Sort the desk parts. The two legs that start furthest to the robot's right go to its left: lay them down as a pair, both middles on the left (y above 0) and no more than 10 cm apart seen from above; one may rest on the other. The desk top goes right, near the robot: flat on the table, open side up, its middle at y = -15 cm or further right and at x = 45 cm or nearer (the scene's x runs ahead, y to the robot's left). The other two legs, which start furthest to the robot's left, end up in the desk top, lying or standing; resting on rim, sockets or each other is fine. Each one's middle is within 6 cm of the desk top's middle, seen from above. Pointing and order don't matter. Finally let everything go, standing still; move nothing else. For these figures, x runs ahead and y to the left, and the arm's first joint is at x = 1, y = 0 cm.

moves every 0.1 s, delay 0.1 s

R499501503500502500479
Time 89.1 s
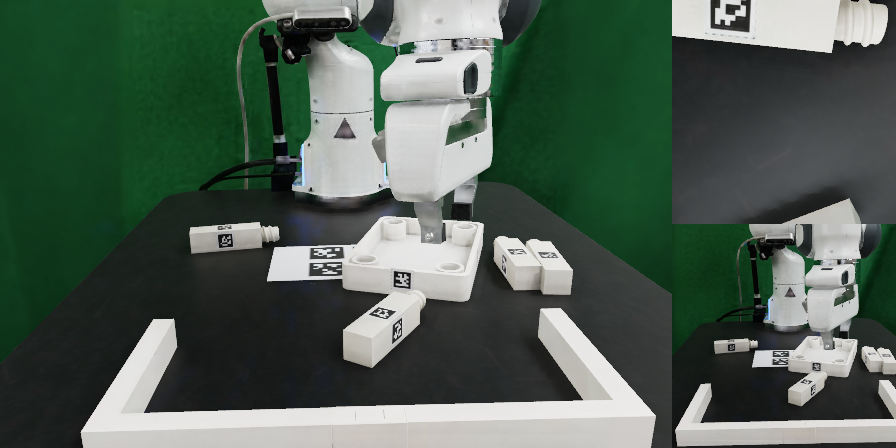C517 R527544380502600494545505589080e508413463

R498503506500505500479
R493508519501515499471
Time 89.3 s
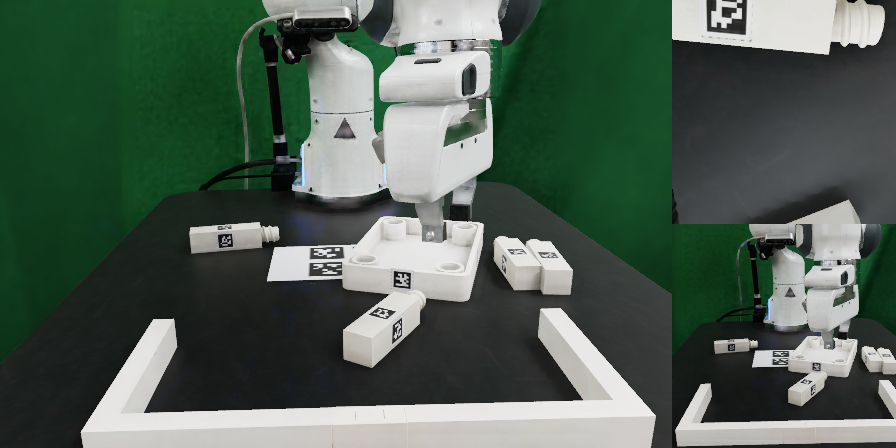C517 R527545380502600494547504588064e508413463

R489511530501524499480
R484514543501532499491
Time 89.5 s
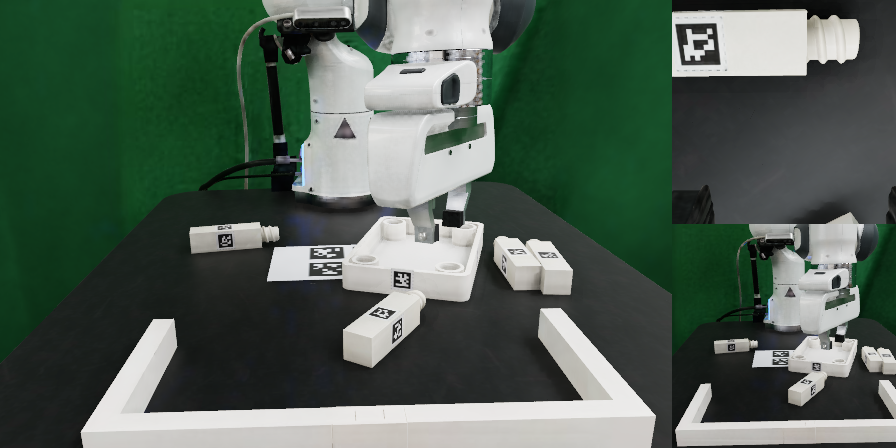C517 R525547385502600495560503580045e508412464

R483515549502538499500
R482515552502540499500
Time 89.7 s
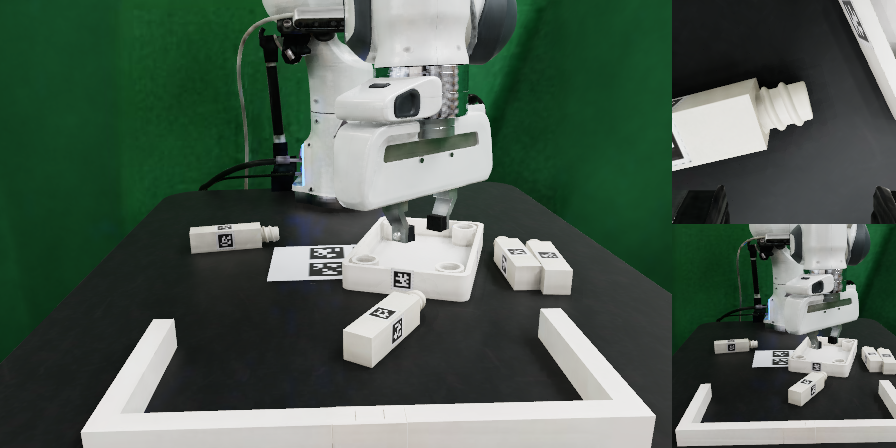C517 R521550394502600496579501561040e509411466

R482513550501540500500
R482510550501539500500
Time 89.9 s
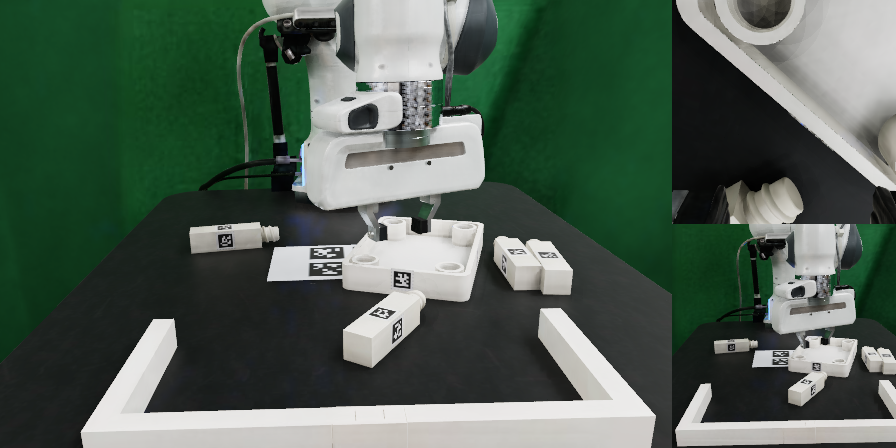C517 R517554405501600498594500534040e509410468

R483509551501539500500
R485505543501534500500
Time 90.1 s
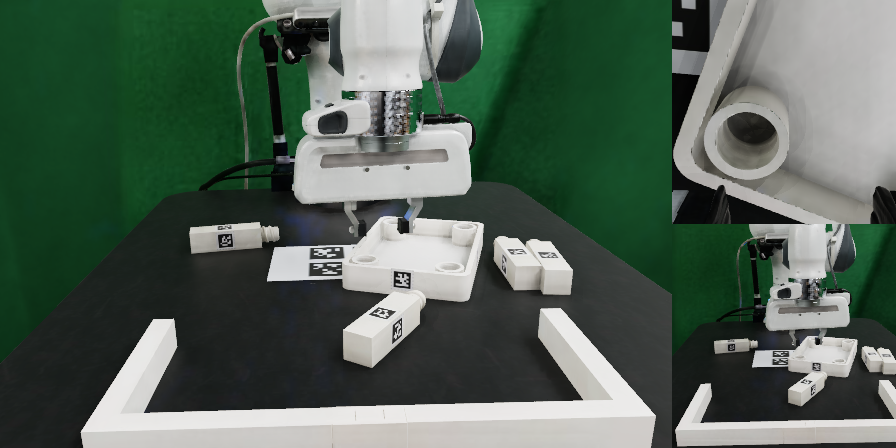C517 R513556416500600499600500504040e510409470

R488503536501528500500
R493500520500517500500
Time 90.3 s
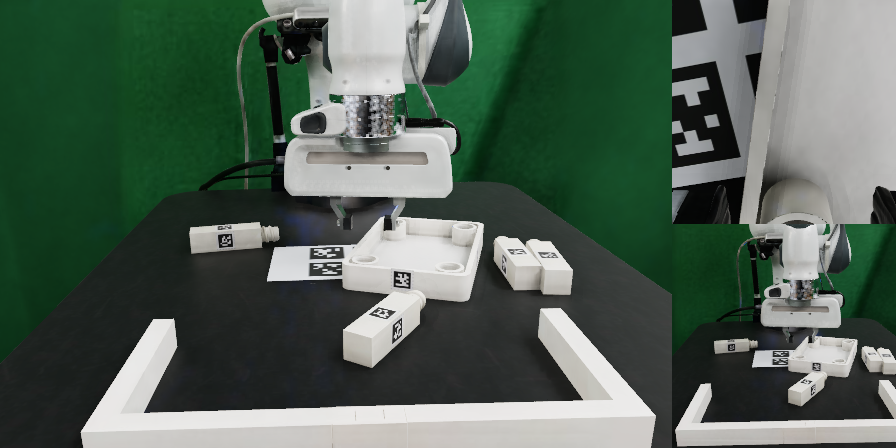C517 R510558425500600500598500480040e510408472

R497500510500507500500
R500500502
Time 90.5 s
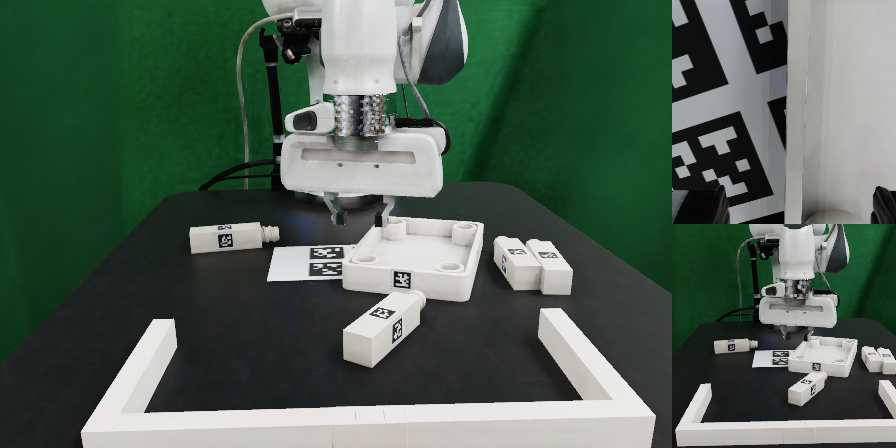C517 R508558429500600500595500470040e509407473

hold
hold
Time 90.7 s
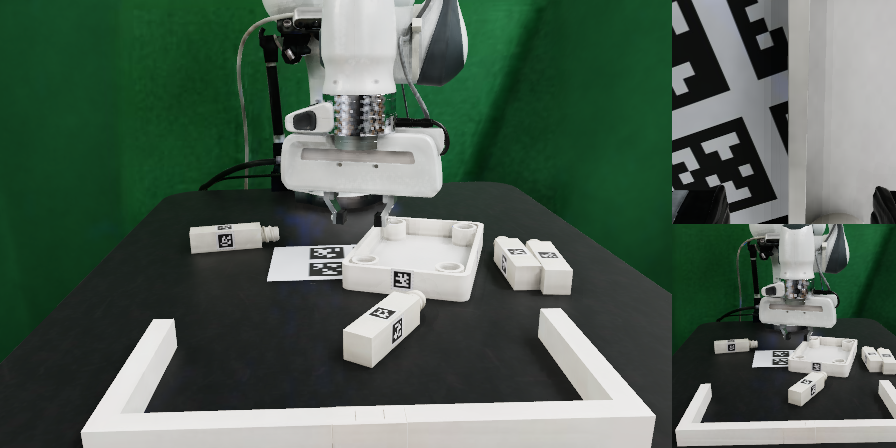C517 R508558429500600500595500469040e509407473

hold
R500503500
R500507500
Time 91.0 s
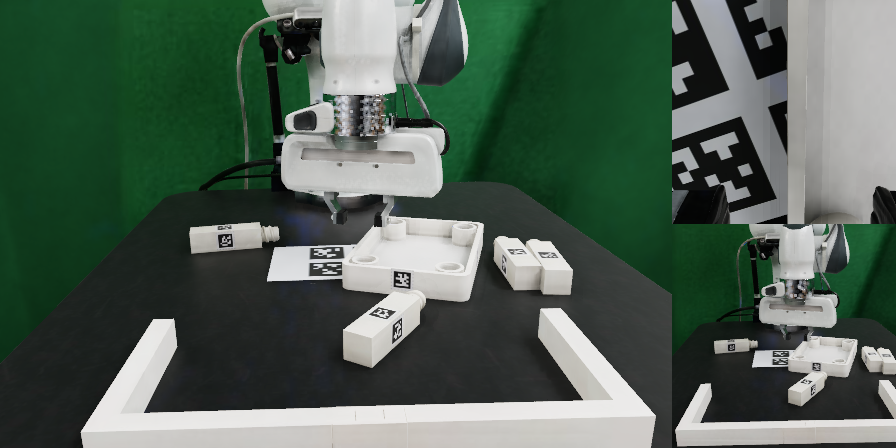C517 R508558429500600500595500469040e509407473

R499515500
R499520499
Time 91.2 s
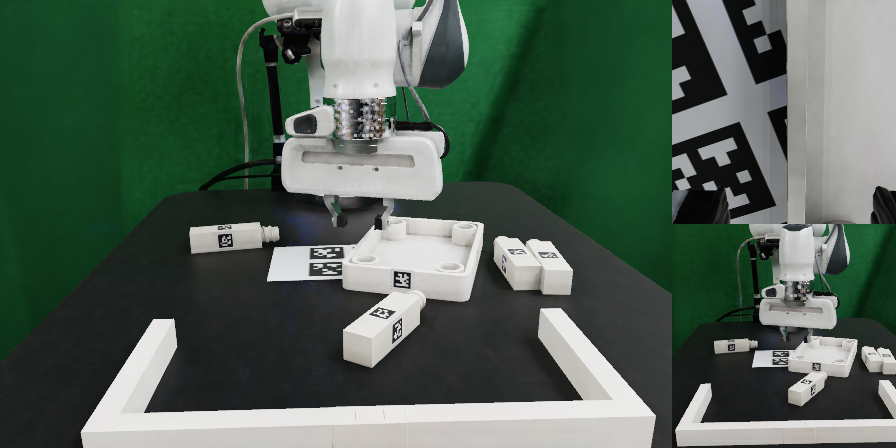C517 R508559429500600500595500469040e509409470

R499519499
R499514499
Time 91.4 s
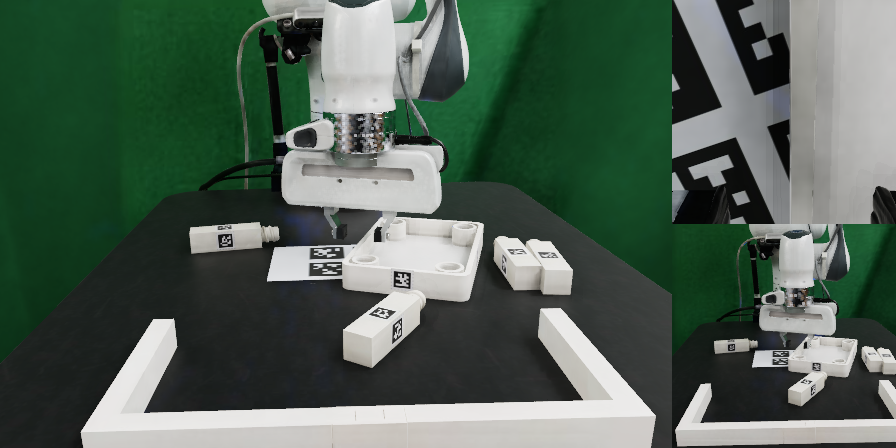C517 R508564429500600500595500469040e508412465

R500507499
R500503500
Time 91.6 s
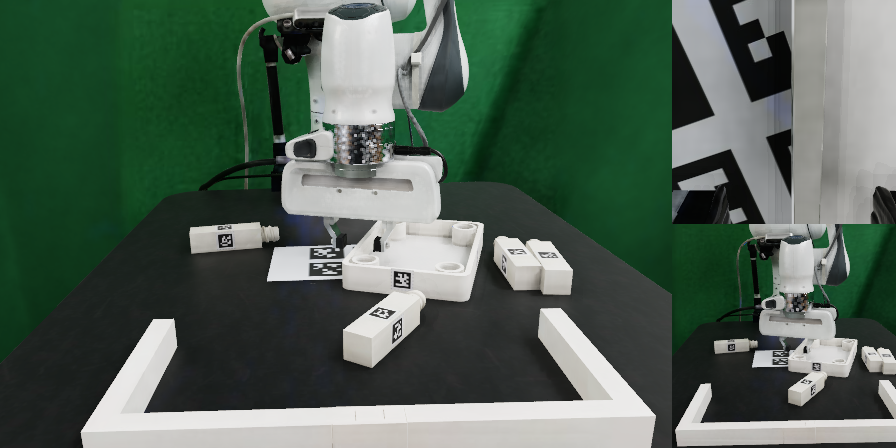C517 R508566429500600500595500469040e508414462

R500501499500499500460
R499501500500500500460
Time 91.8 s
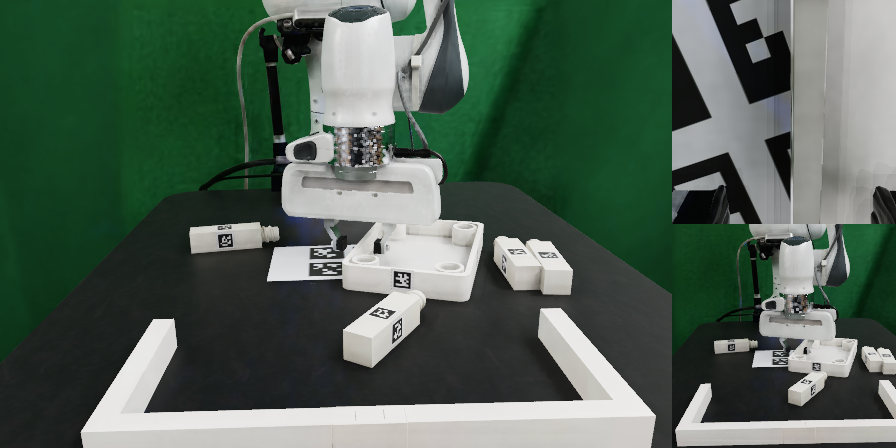C517 R508567429500600500595500469032e508414461

R499501500500500500476
R500501500500500500494
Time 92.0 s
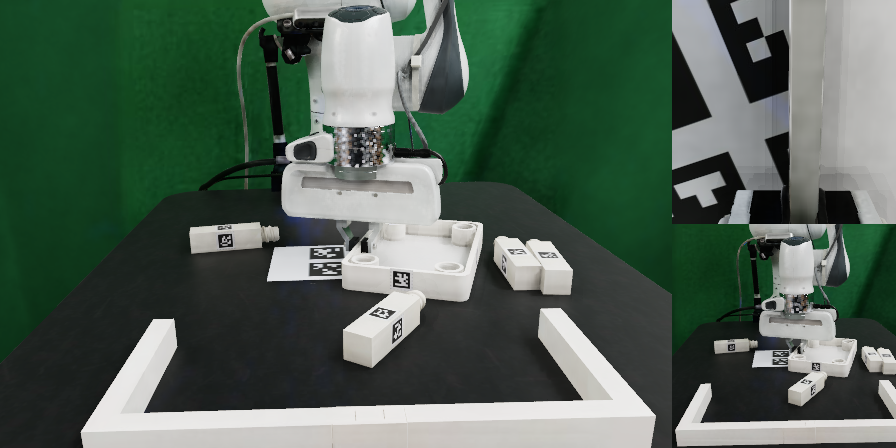C517 R508567429500600500595500469006e508414461

R500501500500500500494
R500501500500500500494
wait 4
R500495500
R500489500
R499470500
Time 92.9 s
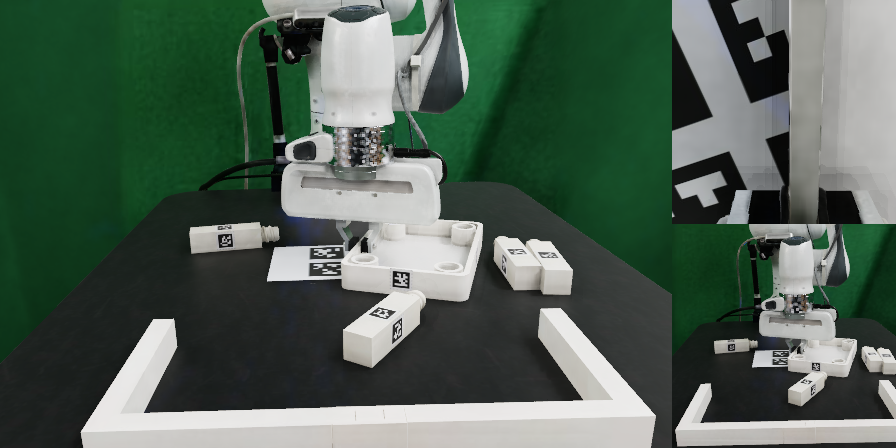C517 R508566429500600500595500469006e508413462

R499456501
R490457502500506500494
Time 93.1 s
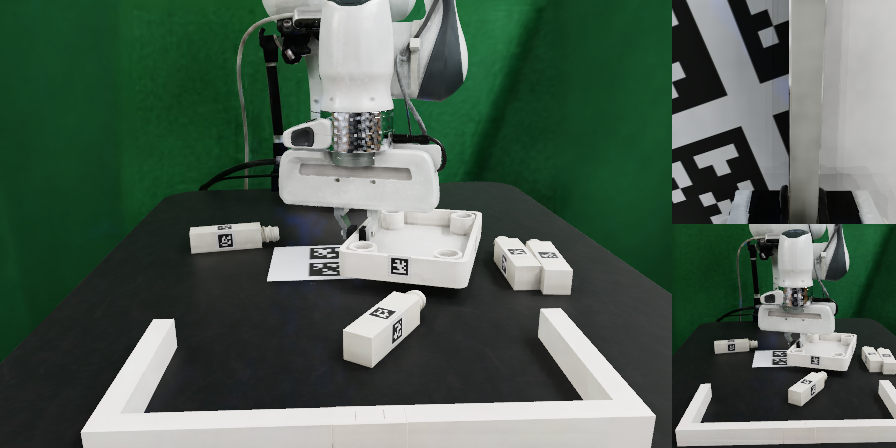C517 R507560428500600500595500469006e508409470

R480468504500512500494
R456485503500521501494
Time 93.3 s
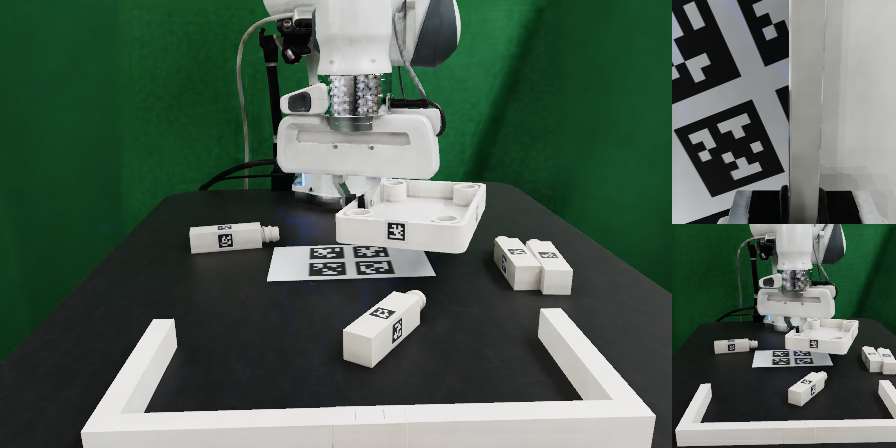C517 R505551429500600500593500463006e506403482

R445492503500529500494
R438498504500532500494
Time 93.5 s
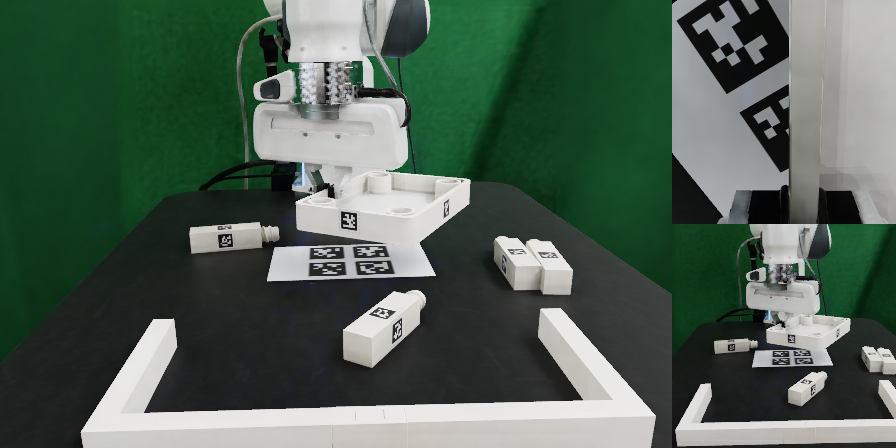C517 R495548429500600500584500446006e501402487

R438499504500533500494
R440504504500532499494
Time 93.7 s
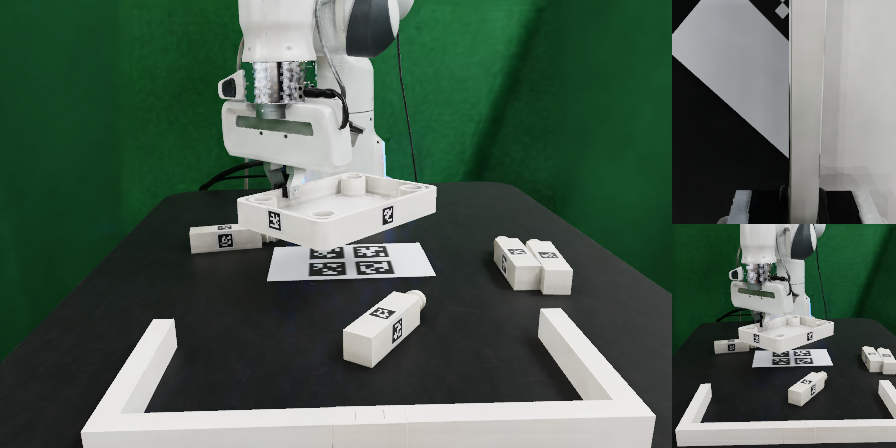C517 R481548431500600499568500427006e498402486

R441508503500531499494
R454520502500524500494
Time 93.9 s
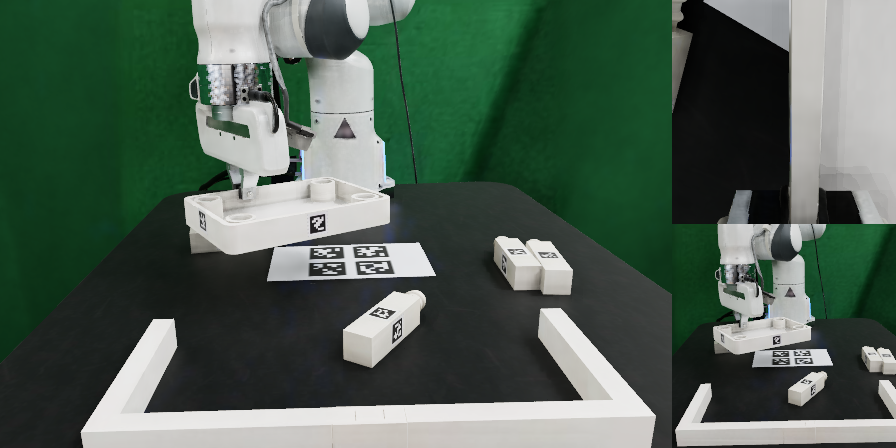C517 R468549432500600499548500412006e496403483

R466529500500518500494
R485533500500510500494
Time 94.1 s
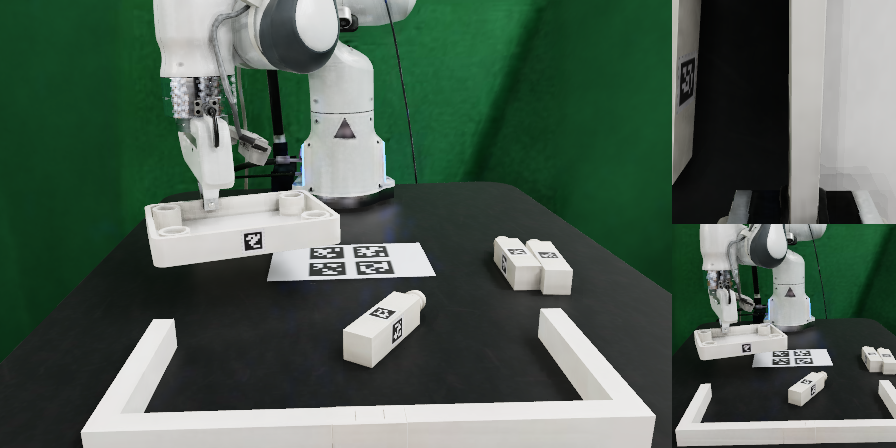C517 R458554433500600500532500405006e496407474

R494530498499503500494
R501519497
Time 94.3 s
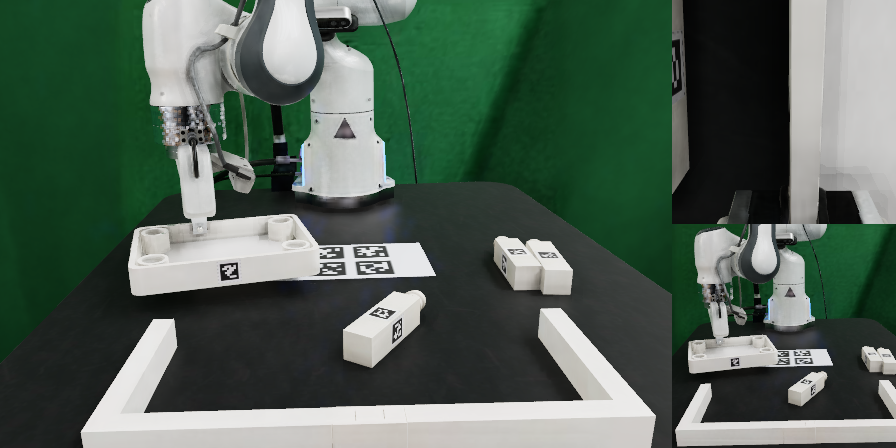C517 R455561433500600501527501404006e493412465

R500514498
R499506498
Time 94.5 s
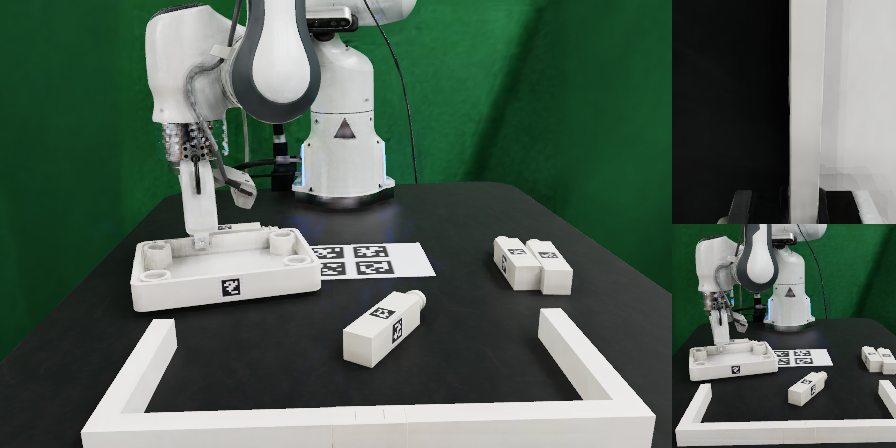C517 R456565433500600500526500404006e490415461

R500502498
hold
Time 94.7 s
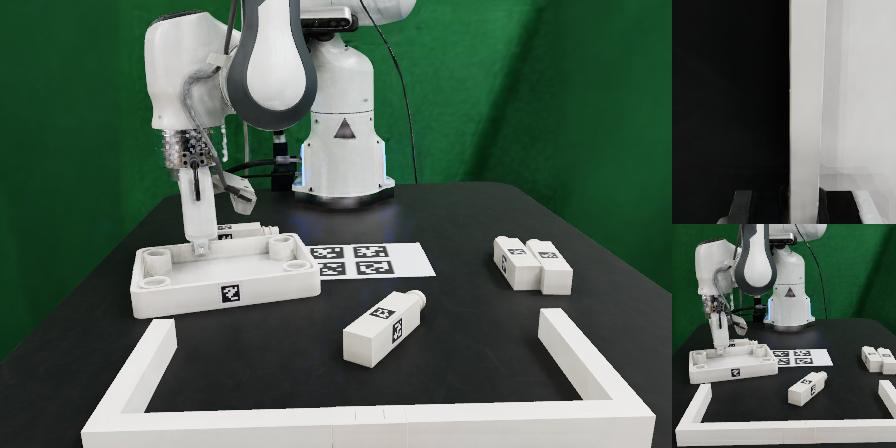C517 R455567433500600500527500404006e488417460

hold
hold
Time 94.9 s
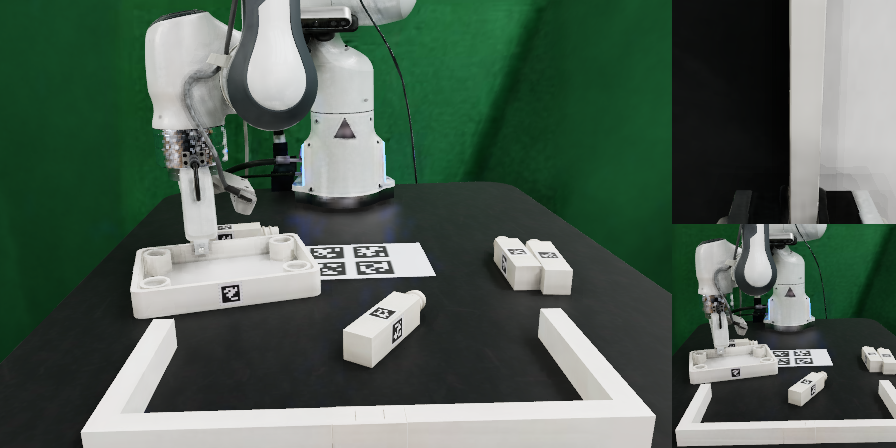C517 R455567432500600500527500404006e488417460

hold
R500499500500500500514
R500498500500500500511
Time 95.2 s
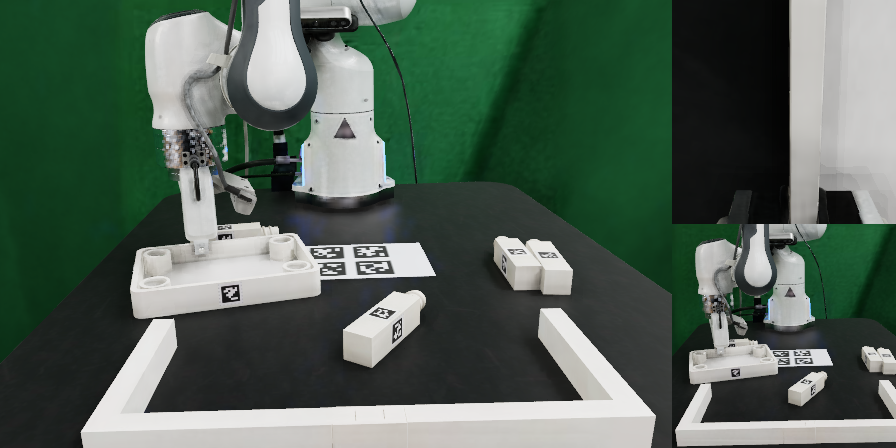C517 R455567432500600500526500404008e488417460

R500494500500500500507
R501490501
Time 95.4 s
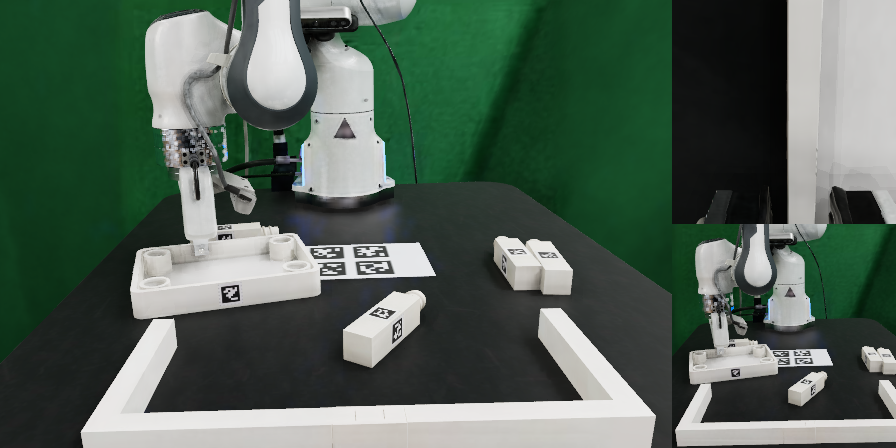C517 R455566432499600499526500404017e489416460

R502483503501501499505
R502478505501501499505
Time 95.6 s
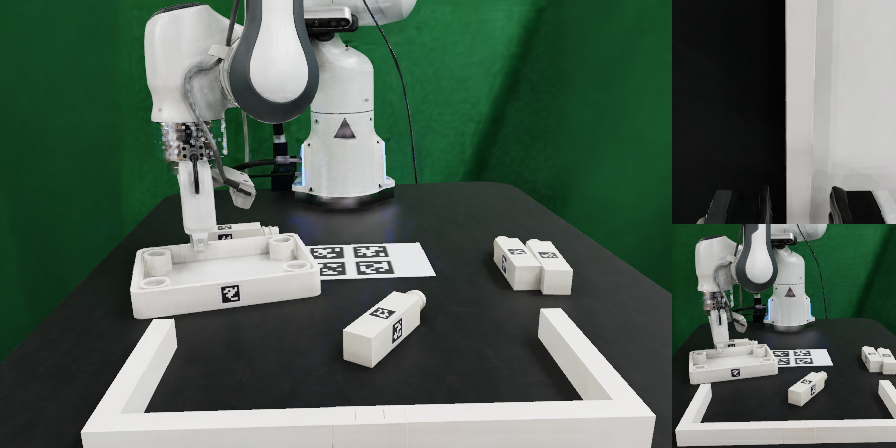C517 R455564432499600499526500403018e491414463

R505483517501502499522
R509492529501504499520
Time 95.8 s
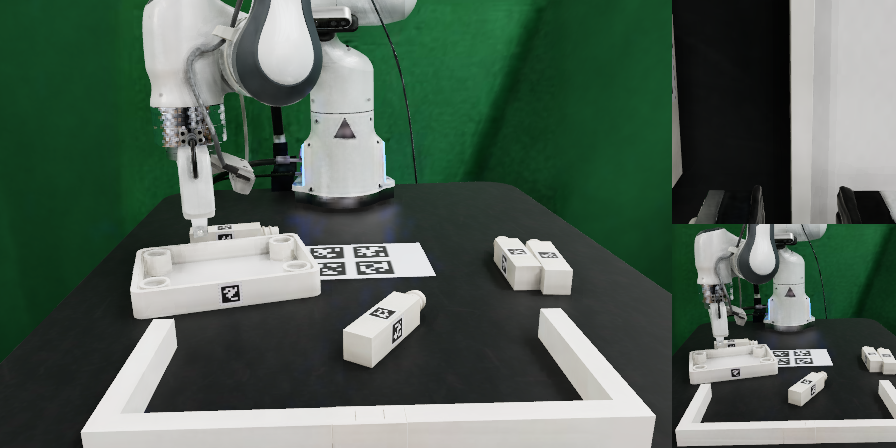C517 R456559434500600500525500403026e493411467

R510500539501504500523
R511500537500504500515
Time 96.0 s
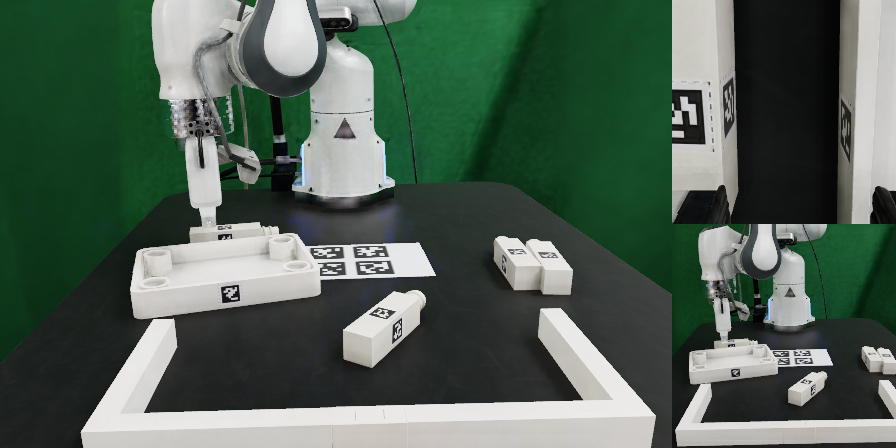C517 R458558441501600501522501402044e494409471

R508499526500503500507
R504499513
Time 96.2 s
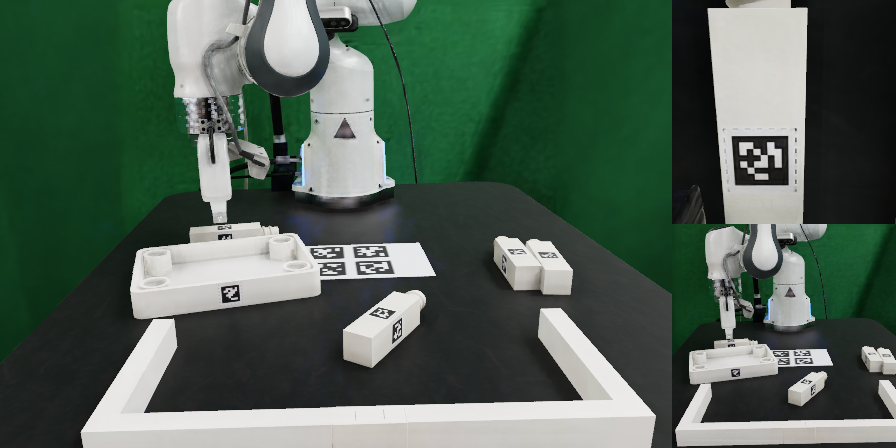C517 R460558448501600501519501402054e493408473

R502500502
hold
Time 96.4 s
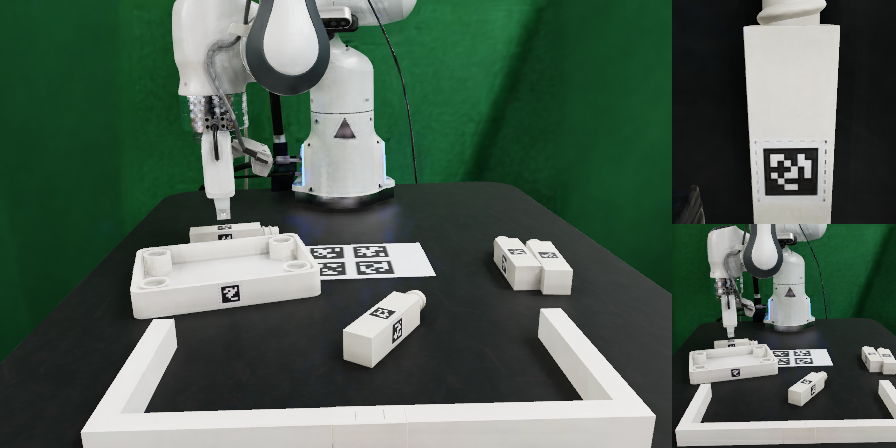C517 R461558450501600501519501402054e493408474

hold
hold
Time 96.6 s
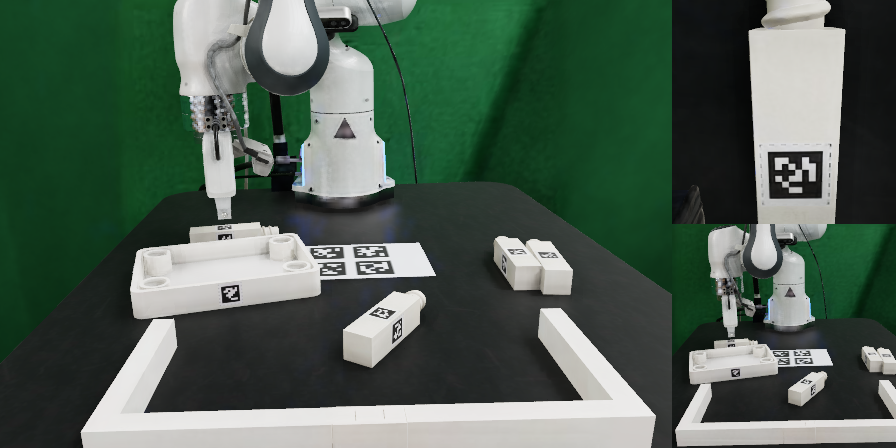C517 R461558450501600501519501402054e493408474

hold
R500503500
R501506500
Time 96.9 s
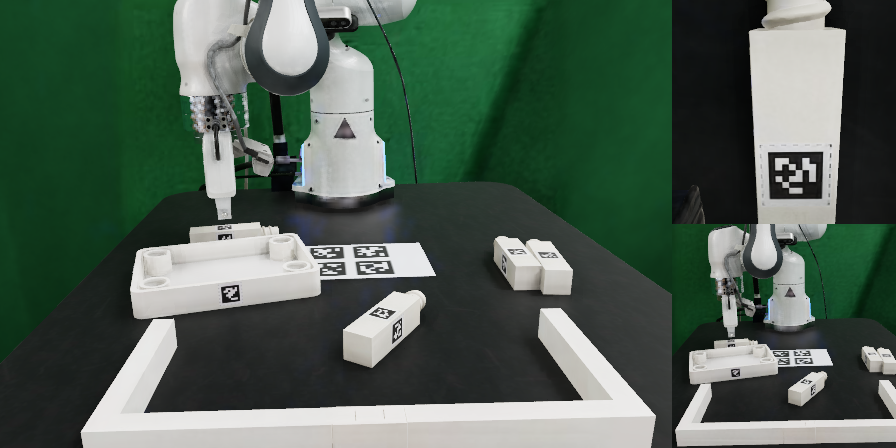C517 R461558450501600501519501402055e492408473

R501514501
R501521501499500501500
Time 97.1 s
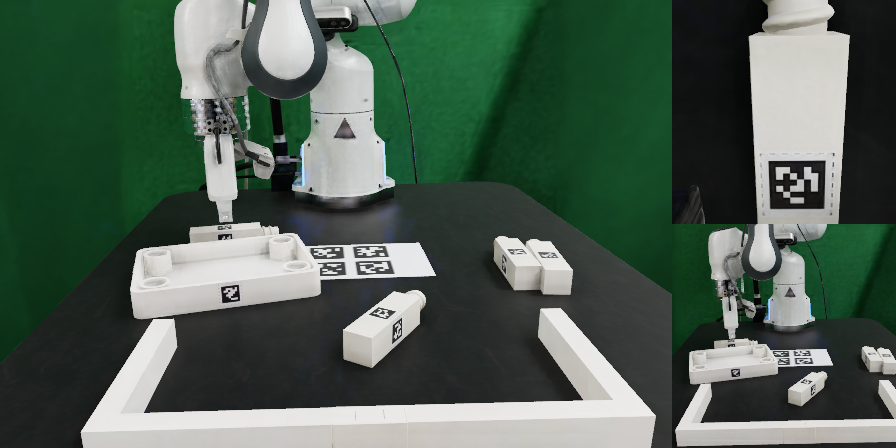C517 R461560450501600501519501402055e491409471

R500522501
R500519499
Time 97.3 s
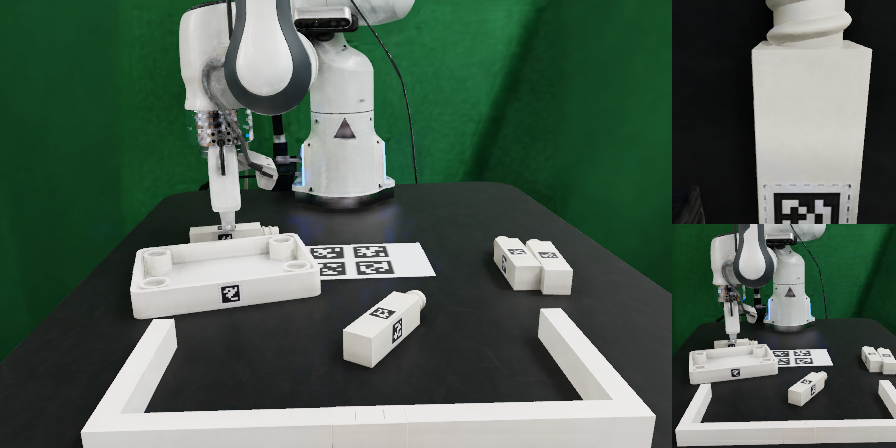C517 R461564451500600501519501402055e486413466

R500510498
R501503497
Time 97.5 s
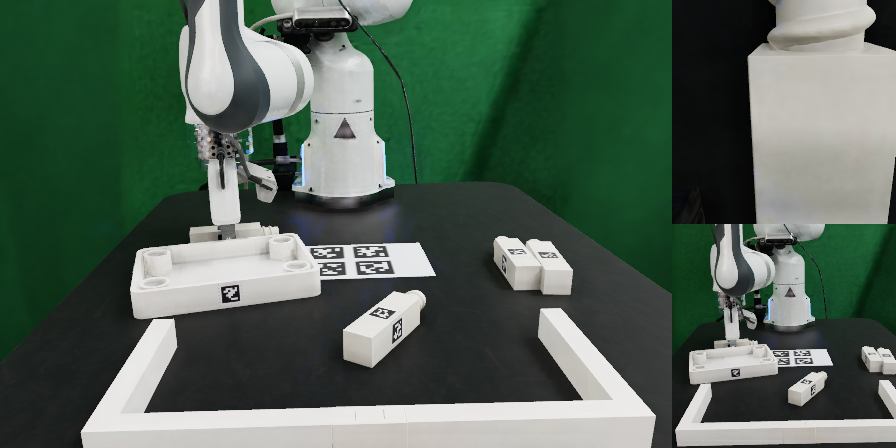C517 R461568451500600501518500402055e481417462

R502499499499499500460
R500499501499500500460
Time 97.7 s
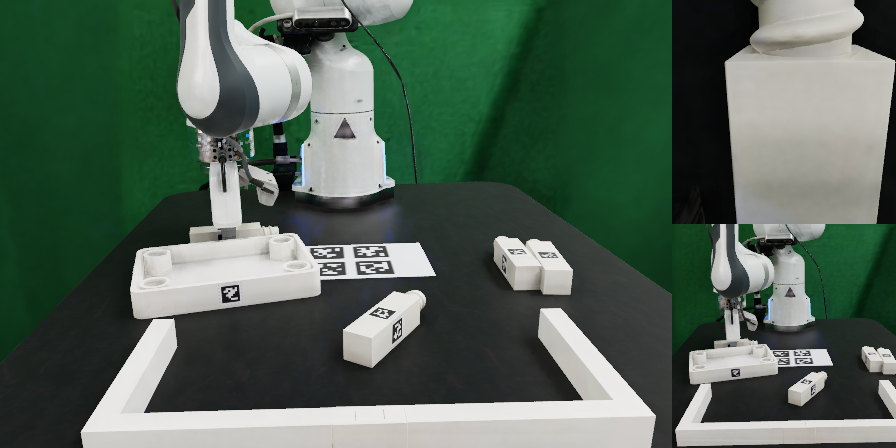C517 R462568451500600500519500402047e481418461

R498499501499500500460
R500500500
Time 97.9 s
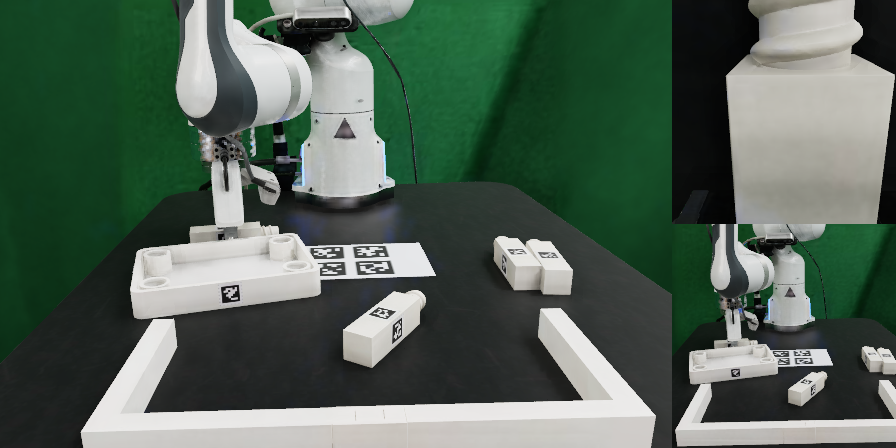C517 R462568451500600500520500402029e482418461

R500500500
hold
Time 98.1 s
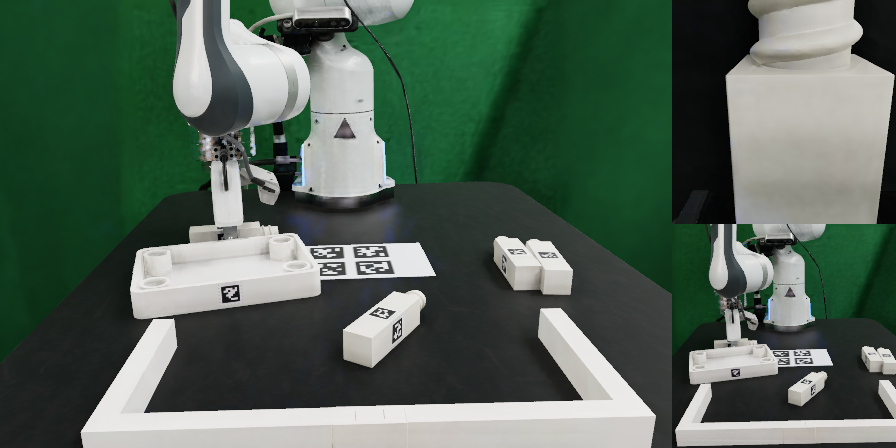C517 R462568451500600500519500402030e482418461

R500500500501500500514
hold
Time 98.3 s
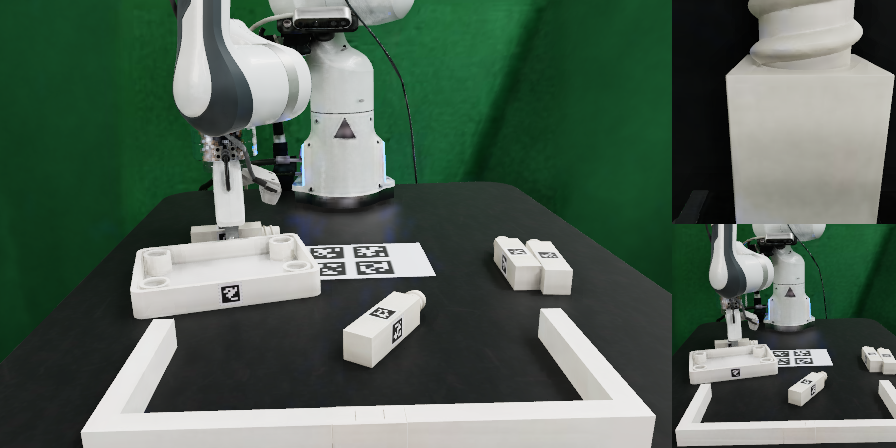C517 R462568451500600500519500402030e483418460

R499500501500500500496
R500500501500500500487
